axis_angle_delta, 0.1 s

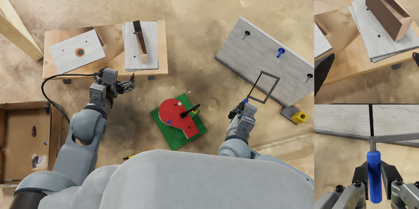R 355 -274 122, 70 -28 -65, -33 -94 5, 18. L 412 208 215, 79 -13 -60, -14 -99 2, 101. Camera 103 41 1190, 20 2 -98, 11 -99 0

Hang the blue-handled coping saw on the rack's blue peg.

right position: 5.7 -0.4 1.5; rotation: -0.28 -0.88 -0.39 15.2; gripper: 0.0
